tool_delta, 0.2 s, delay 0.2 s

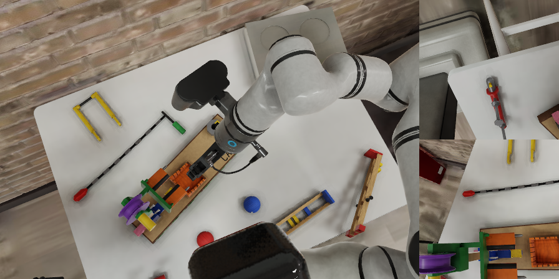R -20 731 150, -38 91 -18, 63 40 67, 24. L -269 809 -76, 53 83 17, -16 -10 98, 32. Camera 990, 0 96 27, 100 0 0

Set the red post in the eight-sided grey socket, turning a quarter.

R500500500500500500501 L502455519495493473499
